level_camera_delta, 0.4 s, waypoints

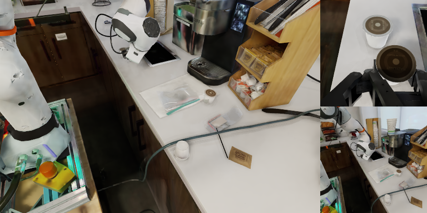R -150 455 896, -35 65 67, 89 0 46, 41. Camera 483, 0 67 74, 100 0 0

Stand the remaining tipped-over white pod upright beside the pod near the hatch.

R500501496499501501541
